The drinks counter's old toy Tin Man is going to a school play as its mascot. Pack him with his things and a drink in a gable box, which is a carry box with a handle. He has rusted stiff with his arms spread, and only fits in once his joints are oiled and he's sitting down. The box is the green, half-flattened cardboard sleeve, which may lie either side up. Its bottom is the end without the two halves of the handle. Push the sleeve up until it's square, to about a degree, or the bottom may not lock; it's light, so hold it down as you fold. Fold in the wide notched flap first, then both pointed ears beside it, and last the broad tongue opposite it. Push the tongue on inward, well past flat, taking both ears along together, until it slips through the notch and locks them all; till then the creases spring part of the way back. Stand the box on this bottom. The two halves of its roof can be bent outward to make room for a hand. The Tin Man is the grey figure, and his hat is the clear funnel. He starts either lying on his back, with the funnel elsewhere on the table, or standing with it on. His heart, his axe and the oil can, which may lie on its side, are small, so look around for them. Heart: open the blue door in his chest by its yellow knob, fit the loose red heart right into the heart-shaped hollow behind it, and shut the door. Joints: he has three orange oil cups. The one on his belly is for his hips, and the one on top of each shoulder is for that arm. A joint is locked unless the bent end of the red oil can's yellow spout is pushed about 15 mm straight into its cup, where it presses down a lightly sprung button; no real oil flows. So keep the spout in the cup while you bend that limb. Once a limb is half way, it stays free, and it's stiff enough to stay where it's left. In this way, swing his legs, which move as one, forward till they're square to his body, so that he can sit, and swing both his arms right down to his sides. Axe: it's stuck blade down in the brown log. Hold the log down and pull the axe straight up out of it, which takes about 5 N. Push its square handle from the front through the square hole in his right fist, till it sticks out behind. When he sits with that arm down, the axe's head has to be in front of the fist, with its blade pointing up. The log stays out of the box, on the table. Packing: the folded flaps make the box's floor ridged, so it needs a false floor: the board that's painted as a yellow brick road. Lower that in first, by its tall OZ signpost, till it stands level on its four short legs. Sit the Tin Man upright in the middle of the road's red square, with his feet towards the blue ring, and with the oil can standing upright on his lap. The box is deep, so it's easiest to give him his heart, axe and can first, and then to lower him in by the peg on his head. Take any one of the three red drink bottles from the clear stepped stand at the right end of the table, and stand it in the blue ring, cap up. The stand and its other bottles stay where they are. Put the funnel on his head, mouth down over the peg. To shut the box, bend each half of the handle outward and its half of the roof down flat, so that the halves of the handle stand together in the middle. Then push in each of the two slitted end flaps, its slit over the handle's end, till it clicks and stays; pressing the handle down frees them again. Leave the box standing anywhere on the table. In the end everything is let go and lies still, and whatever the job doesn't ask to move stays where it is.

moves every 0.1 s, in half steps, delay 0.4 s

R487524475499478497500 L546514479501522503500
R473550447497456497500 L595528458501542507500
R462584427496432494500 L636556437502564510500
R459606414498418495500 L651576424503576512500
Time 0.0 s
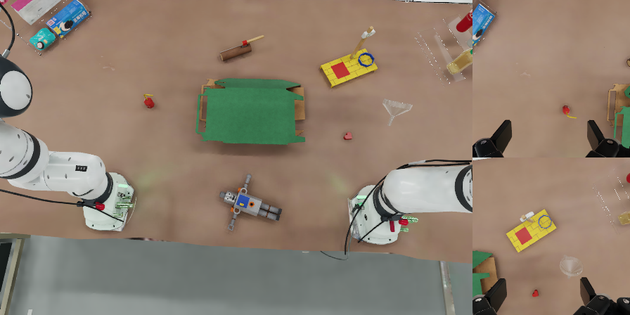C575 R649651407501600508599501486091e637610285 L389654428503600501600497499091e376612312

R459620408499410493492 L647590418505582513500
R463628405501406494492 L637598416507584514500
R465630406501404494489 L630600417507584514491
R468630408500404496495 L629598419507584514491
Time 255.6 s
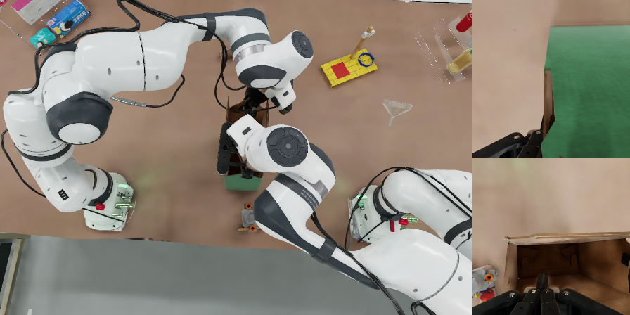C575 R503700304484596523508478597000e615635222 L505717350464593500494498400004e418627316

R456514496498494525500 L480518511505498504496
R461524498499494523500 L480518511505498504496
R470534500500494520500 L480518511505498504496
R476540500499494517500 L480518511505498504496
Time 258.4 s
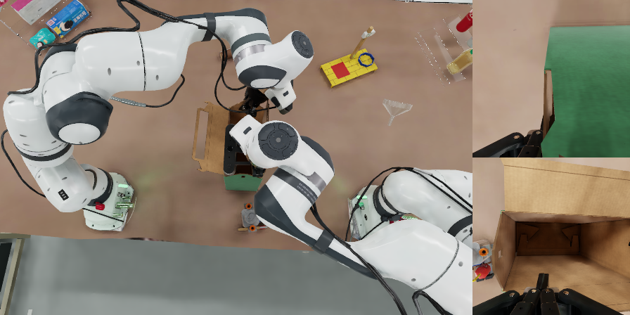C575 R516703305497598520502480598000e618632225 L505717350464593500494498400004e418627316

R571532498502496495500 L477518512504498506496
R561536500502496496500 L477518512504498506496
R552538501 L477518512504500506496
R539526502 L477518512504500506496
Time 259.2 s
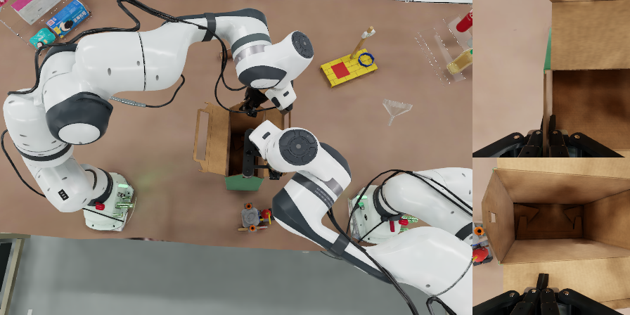C575 R528710304501598520503480598000e625634220 L505717350465593500495498400004e418627316

R480422496500496515500 L477518512504500506496
R473388477501496522500 L477518512504500506496
R473368458499496523500 L477518512504500506496
R482364436497496523500e559504491 L477518512504500506496
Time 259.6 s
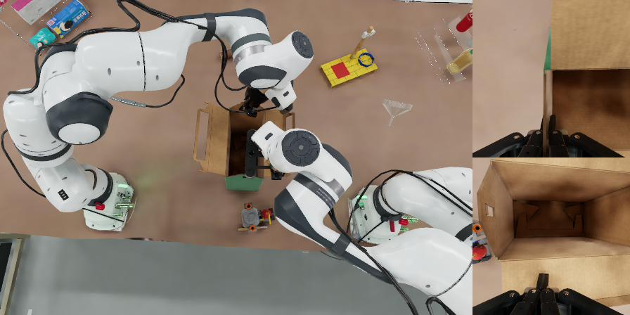C575 R529710304500598521503479598000e626634220 L505717350465593500495498400004e418627316

R492366424497498521500e561508490 L477518512504500506496
R500408439496500514500 L477518512504500506496
R509450460498502505500 L477518512504500506496
R514484482 L477518512504500506496
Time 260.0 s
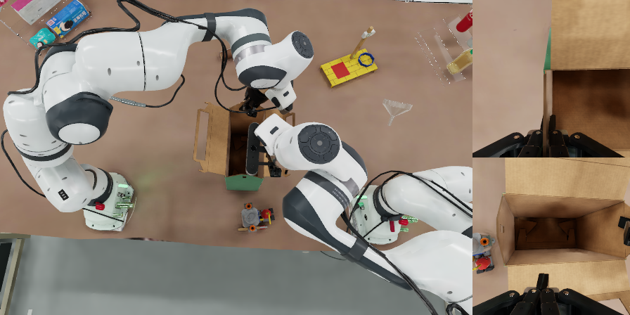C575 R523692302487597522504478597000e631635219 L505717350465594500495498400004e418627316

R517500492495504496500 L477518512504500506496
R516502494495504496500 L477518512504500506496
R515502496495504496500 L477518512504500506496
R515502496495504496500 L477518512504500506496
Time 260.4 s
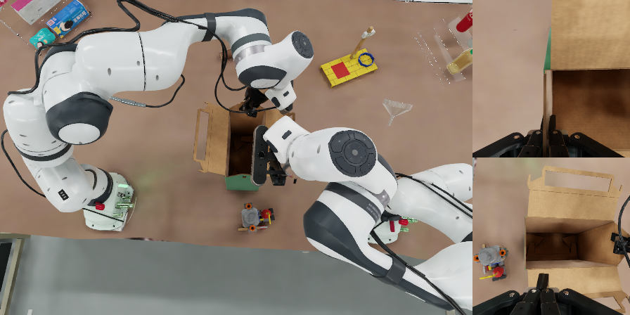C575 R521681295479595523504478597000e637635218 L505717350465594500495498400004e418627316

R515502496495502496500 L477518512504500506496
R515502496495502496500 L477518512504500506496
R515502496495502496500 L477518512504500506496
R515502496495502496500 L477518512504500506496
R515502496495502496500 L477518512504500506496
R512500497495502496500 L477518512504500506496
R510498498 L477518512504500506496
R504498500 L477518512504500506496
L477518512504500506496
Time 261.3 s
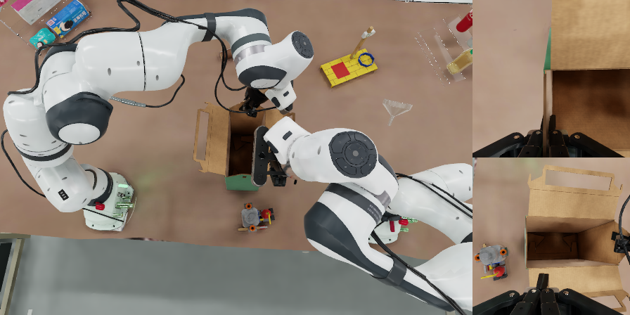C575 R522681295480596522504479598000e637635218 L505717350465593500495498400004e418627316

L477518512504500506496
L477518512504500506496
R554494521 L485506509504500506514
R608488543 L494496508504500506508
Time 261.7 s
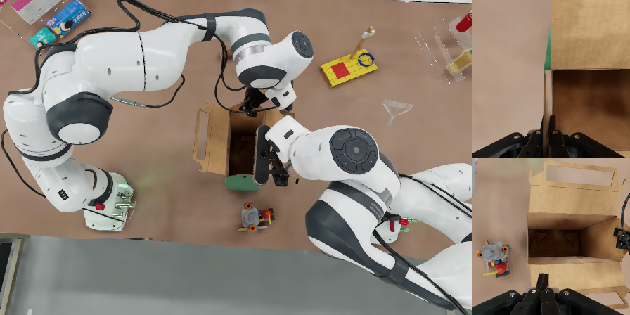C575 R523681295481596520505480598000e637635218 L505717350465593500495498400004e418627316

R651498570499504502500 L494484508504500506527
R672512582498504505500 L494468508505498504518
R668530595493512510514 L498434510505498504518
R660542609489518515506 L499406508505498504508
R644546626487524514508e521502503 L501386507504498506500
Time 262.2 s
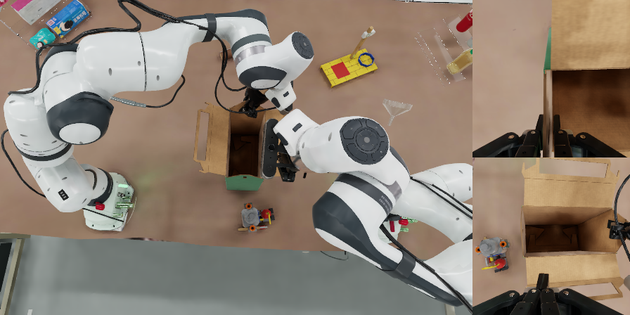C575 R533679300482597519507482598000e640637217 L505718350464593500495498400014e418628317

R628546641487528514500e494476519 L502378505504500506500
R613544656490530513510 L504378506
R603544665489532510506 L505382509
R596544671489532506510 L461392509499504502500
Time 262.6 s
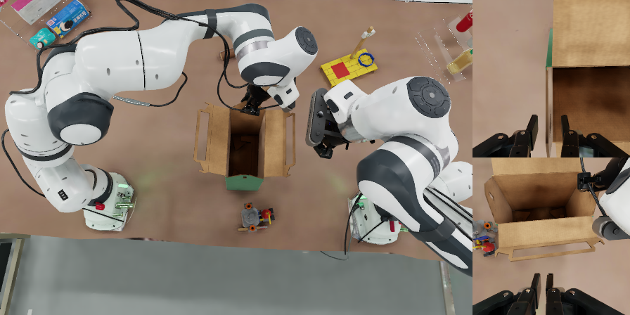C575 R557682315478597514519491598008e646639216 L507710350464593500495499400032e419628316

R594544674488534503506 L418400508498508499500
R590544679488534501510 L372418499494518493500
R587540680487534499506 L338426482491524485500
R584534683488532497510 L315444465492530479508
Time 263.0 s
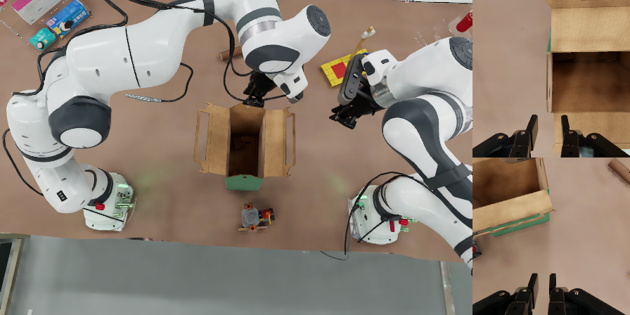C575 R575687337473596512538499593020e641633221 L508693349465594501495500400032e417626314

R582530687487532494506 L301464457493532475508
R578530691487534494509 L293482449495534476511
R577530693486536492505 L288498446497534477500
R574530696487536490510 L292506446498534475508
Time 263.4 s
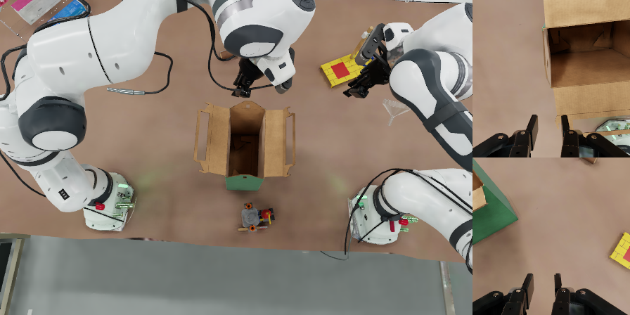C575 R590693361474596511556506583032e632622236 L495682349472596499484495401034e404618307

R574530696486536487506 L300504448498534471500
R570530699487536485508 L307502446498536469500
R568530700488534484500 L314500447499536467500
R565534701488534482500 L366504457502526475500
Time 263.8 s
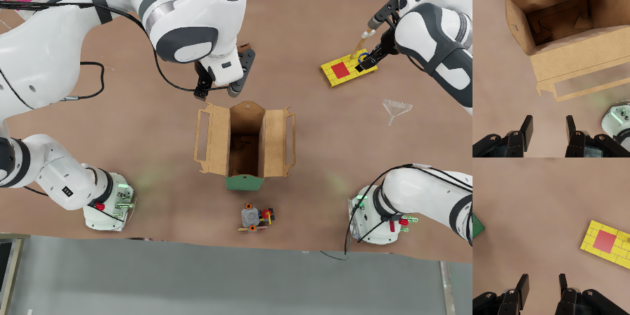C575 R605696386479597509571509570042e629612261 L470678343483598499466493406045e378611286

R565536701486532481500 L419508467504516482500
R559558685486530481500 L463512475502508490500
R555578675486526483500 L488514484500504496500
R529566624488516488500 L495512491
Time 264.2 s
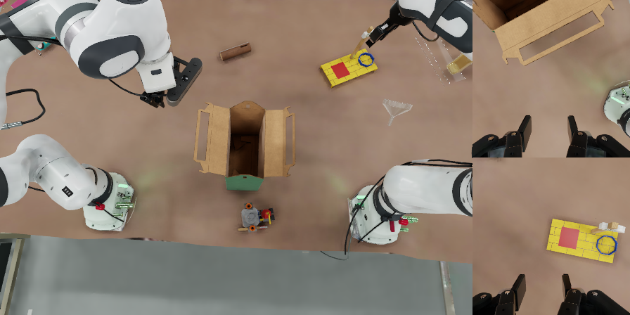C575 R620700412489599507584506554050e633611289 L445676338495600499450497413048e357615267

R507544579492508494500 L498508495
R491518542495502496500 L498504495
R482498521 L498502495
R481492509 L499502493
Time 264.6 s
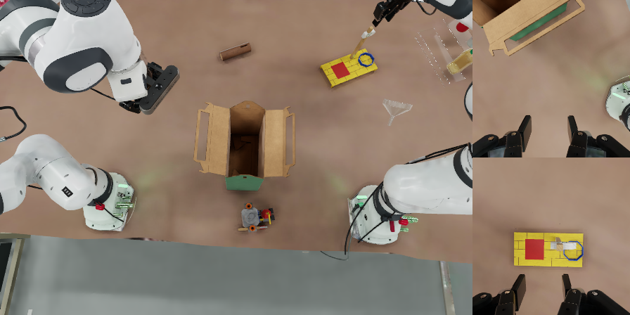C575 R631708435498600502591501541050e638617312 L441677336499600501448501415048e349620260

R481496505 L499502493
R481502503 L496502494
R483504504 L496502494
R484504502 L495500496
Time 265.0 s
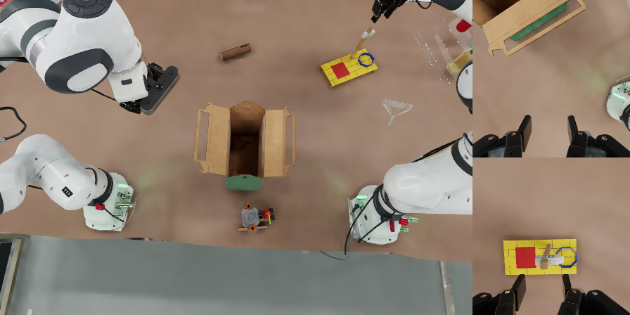C575 R632710440498600500592502539050e640622321 L441677336499600501448501415048e349620260

R483504504 L497500497
R483504504 L497500497
R483504504 L497500497
R483506504 L497500497
R484506502 L497500497
R484506502 L497500497
R488506503 L495500496
R492506503 L495500496
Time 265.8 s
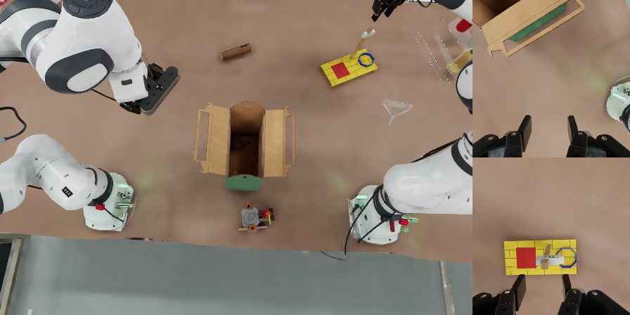C575 R632710440499600500592501539050e640622321 L441678335499600501448500415048e349620260

R492506503 L497500497
R492506503 L497500497
R492506503 L497500497
R492506503 L497500497
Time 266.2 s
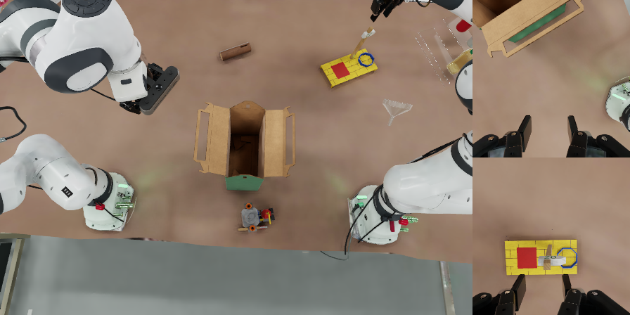C575 R631710440499600500592501539050e640622321 L441678335500600500447500415048e348619260

R492504503 L497500497
R494504504 L497498497
R497502503 L496498498
hold
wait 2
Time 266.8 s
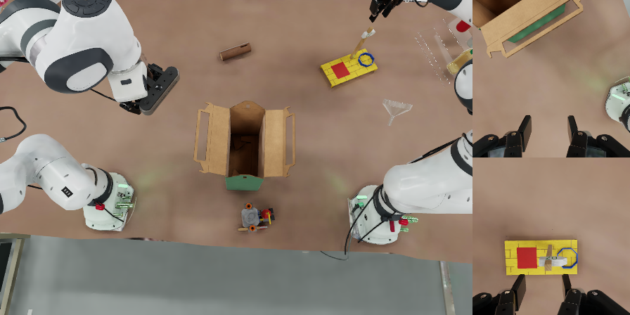C575 R630710440500600500592500540050e639622321 L441678335500600500447500415048e348620260

hold
R502528501
R503550499
R503554499
R501560503
R500556504
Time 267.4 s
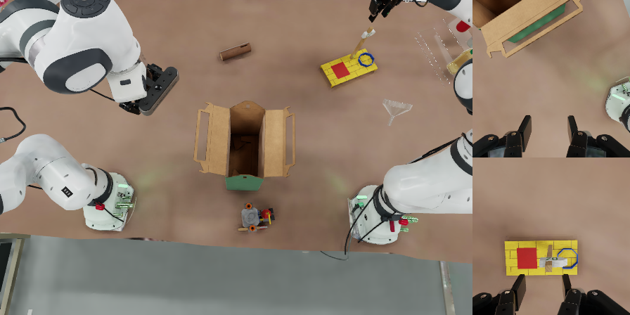C575 R630711440500600500592500540050e639623322 L441678335500600500447500415048e348620260

R500550504506502501500
R500542504506502501500
R501534503506500501500
R501528503506500501500
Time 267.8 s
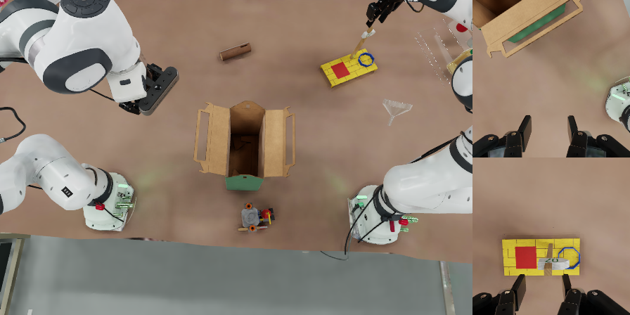C575 R630719439500600497592501540050e640624324 L441678335500600500447500415048e348620260

R501526503506500501500
R500524504506500501500
R500526504506500501500
R500524504507500499500
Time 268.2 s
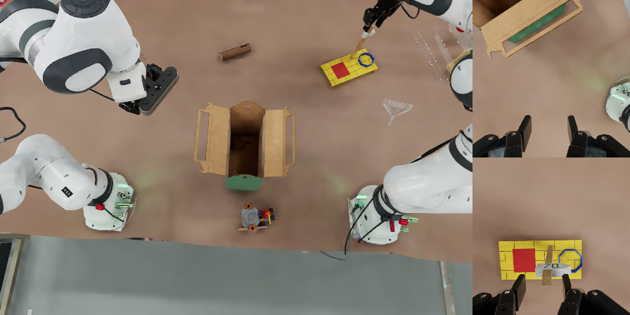C575 R630724439500600497592501539050e640625326 L441678335500600500447500415048e348620260

R498518504507500499500
R499512502506500501500
R499508502506500501500
R501506503506500501500
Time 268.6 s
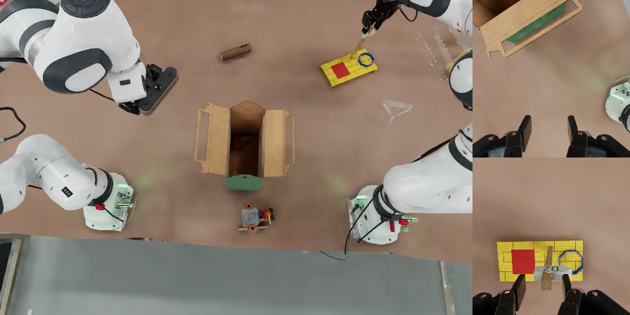C575 R630727440500600497592502539050e640625326 L441678335500600500447500415048e348620260

R501506503506500501500
R501504503506500501500
R499504502506500501500
R499504502506500501500
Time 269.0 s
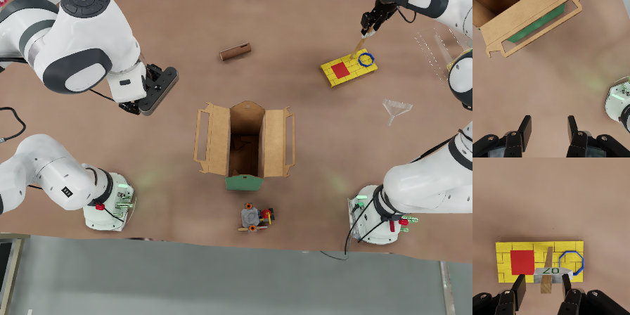C575 R630728440500600496592501539050e640626327 L441678335500600500447500415048e348620260

R499504502506500501500
R499504502508500501500
R499504502506500501500
R500504500
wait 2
R503504497504502500500
R505506498504504500500
R506506496
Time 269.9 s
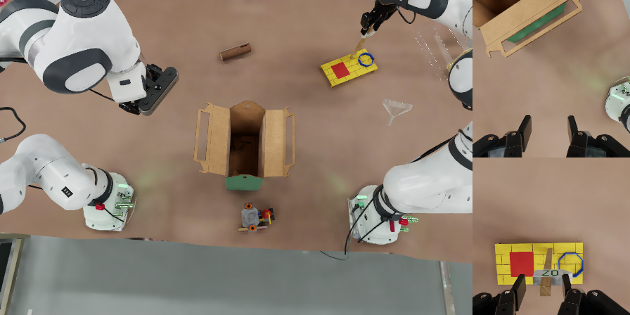C575 R630728440500600498592501539050e640626327 L441678335500600500447500415048e348620260

R504502495
R502500496504502502460
R500498496504502502460
R501498494502502501460
R500498491502500501465
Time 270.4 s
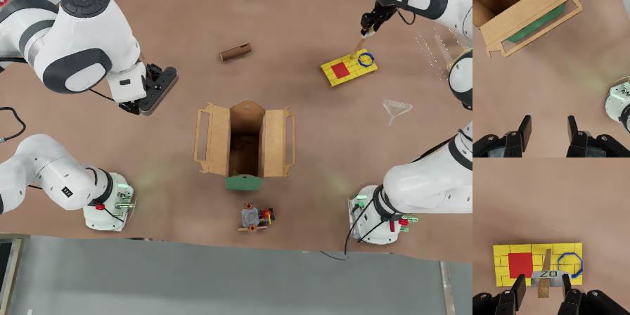C575 R631729440500600498592501538050e640626326 L441678335500600500447500415048e348620260

R500498491502500501474
R499498493502500501476
R499498493502500501476
R499500493500500500476
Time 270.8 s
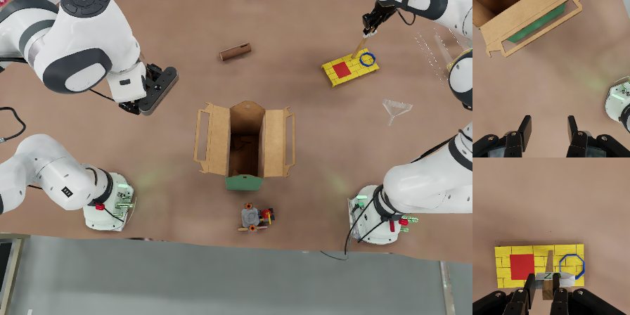C575 R631729441500600499593500538025e640626326 L441678335500600500447500415048e348620260

R501500494
R501500494
R501500494
R501500494
R495444487
R488390482
R470344463502494501490
R452316446504488502490
R428318425505480502490
R415332410505472502490
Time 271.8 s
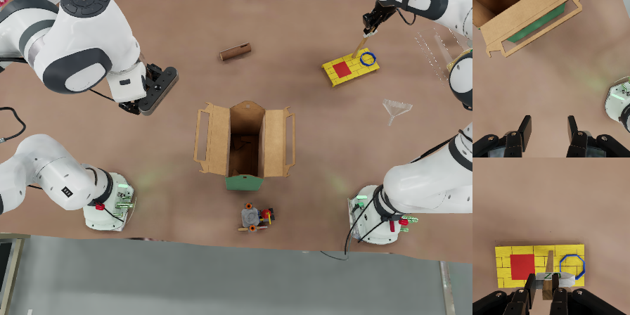C575 R631726441501600500593499538024e639624324 L441678335500600500447500415048e348620260

R409350399505468502490
R408362392506466501490
R411368389506466501490
R413368390507464499490
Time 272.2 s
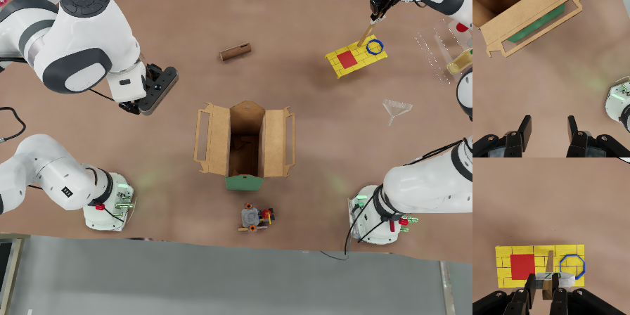C575 R623699435502600505590496543024e636617312 L441678335500600500447500415048e348620260

R411370389507464499490
R409372388505464498490
R404382386505464498490
R397390385506464496490
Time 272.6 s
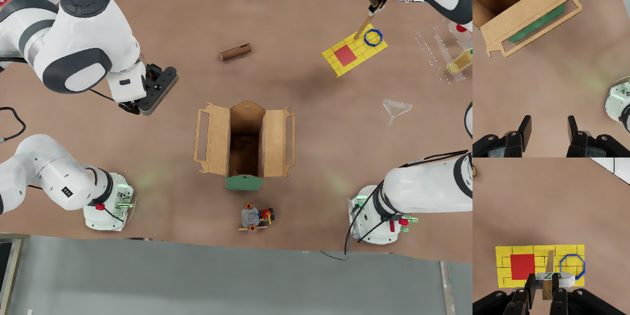C575 R609678421502599511583493556024e632612296 L441678335500600500447500415048e348620260

R390402382506464496490
R385410378506464496490
R382420376507464494490
R381426374507464494490
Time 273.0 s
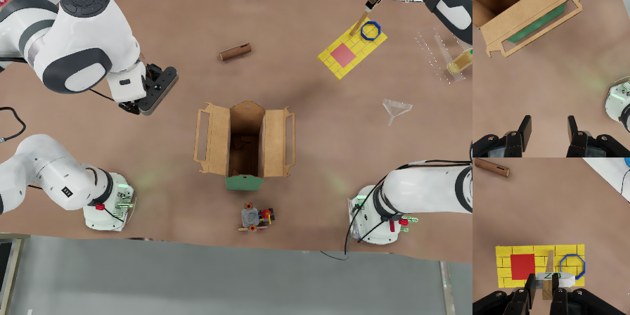C575 R595659406502599517573487567024e629610281 L441678335500600500447500415048e348620260

R379430373505464493490
R378430375506464492490
R377430376506464492490
R376428378506466492490
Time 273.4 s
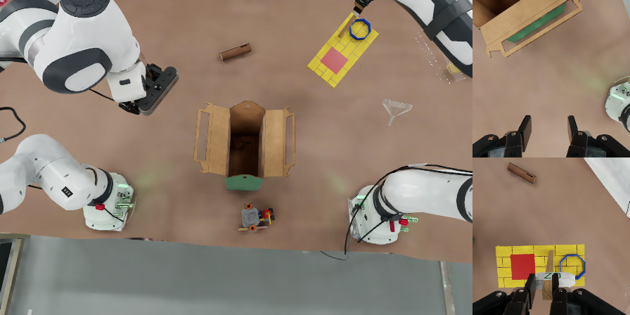C575 R577647389502597523561480577024e628610270 L441678335500600500447500415048e348620260

R378432379504466491490
R378436379505468489490
R376448378506470487490
R374456379506470487490
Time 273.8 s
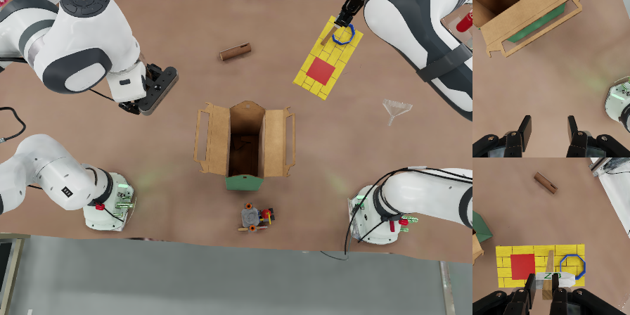C575 R559637370501596529546473584024e627611262 L441678335500600500447500415048e348620260

R372472379506470487490
R369484380506470487490
R371494380504472486490
R369500380503472488490
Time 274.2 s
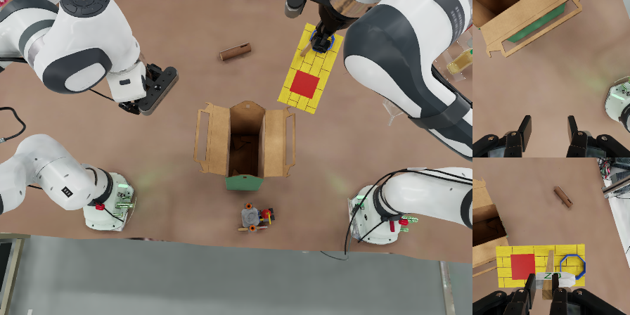C575 R540629350501594535531466589024e625612260 L441678335500600500447500415048e348620260

R378506390500476489490
R411498424495482496490e454500646
R422492433490486498490e435514688
R438492453485490500490e432522671
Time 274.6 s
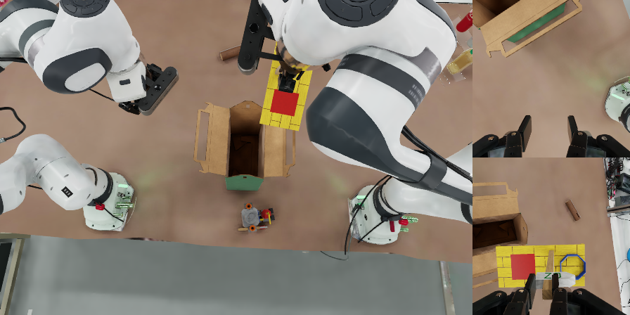C575 R520630330503590543515457589024e621612263 L441678335500600500447500415048e348620260

R420538439481492503490e420532644
R407582429477496503490
R432572446480498500490
R464542467485498500490
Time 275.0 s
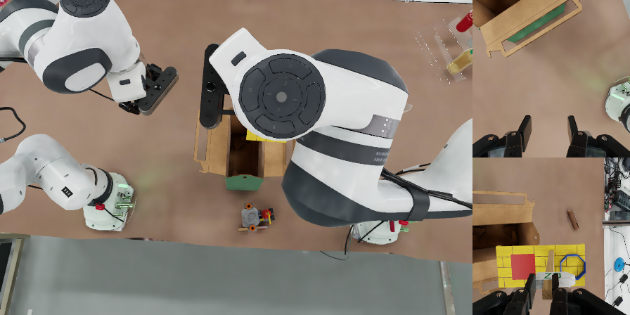C575 R509629317504586551506449586024e615613276 L441678335500600500447500415048e348620260

R490510489487500499490
R504488502492502499490
R507480505494502499490
R508482501
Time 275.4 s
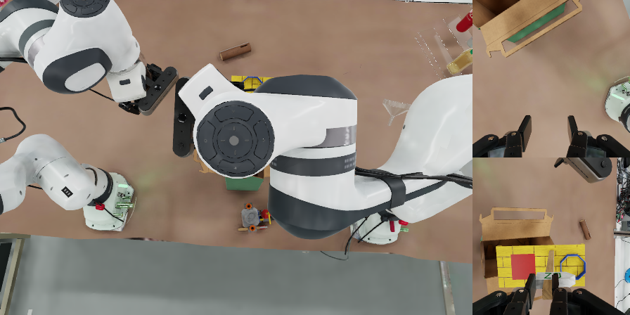C575 R497641308502589545504455589024e607616289 L441678335500600500447500415048e348620260

R508486501494500499490
R509488504495500498490
R509488504495500498490
R509488504495500498490
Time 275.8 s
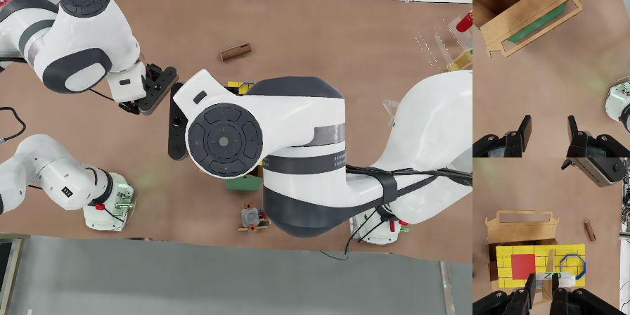C575 R496641308501590544505456590024e606617290 L441678335500600500447500415048e348620260

R509488504495500498490
R509488504495500498490
R507490503
R504494502
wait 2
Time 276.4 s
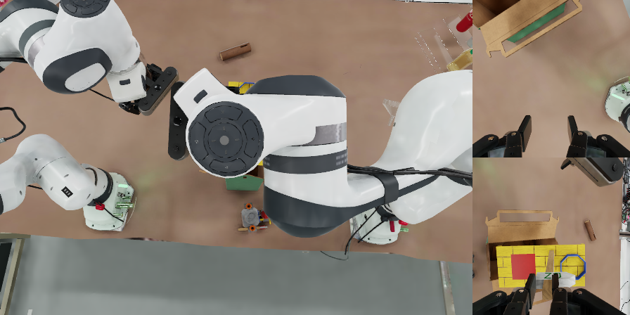C575 R497640308502590544505456590024e605617291 L441678335500600500447500415048e348620260

hold
hold
hold
hold
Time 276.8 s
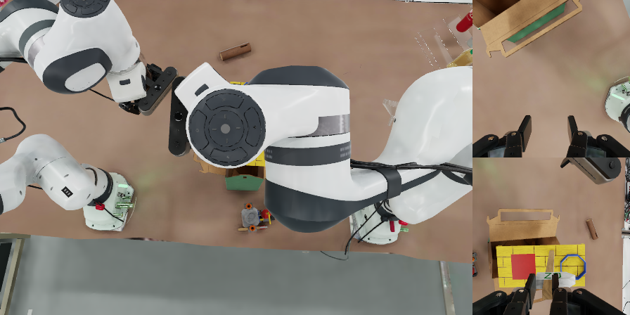C575 R497640308502591542506458591024e605617291 L441678335500600500447500415048e348620260

hold
hold
hold
hold
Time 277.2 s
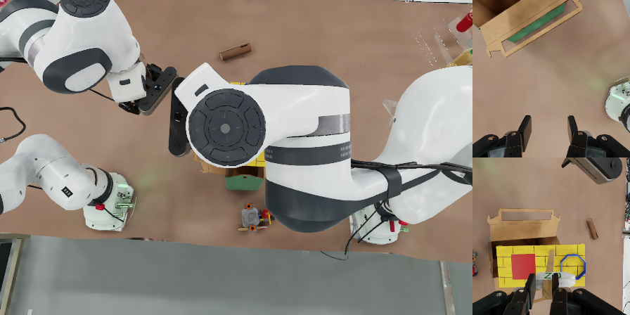C575 R498640308502591542505458591024e605617291 L441678335500600500447500415048e348620260

hold
R515494526493500501490
R530490552484500502490
R543486571478502501490
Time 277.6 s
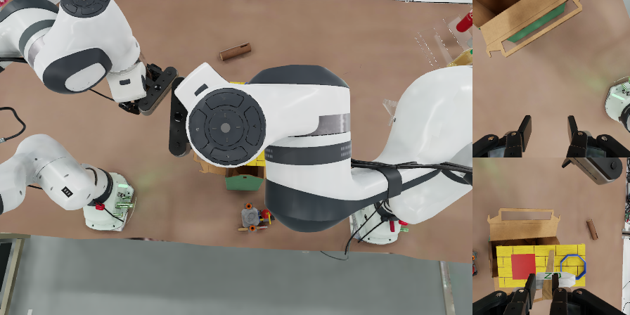C575 R498640308502591542504458591024e606617292 L441678335500600500447500415048e348620260

R532490556483502504490
R528490551485500504490
R529492550482500505490
R536492557481500505490
R524496545487500505490e531486483
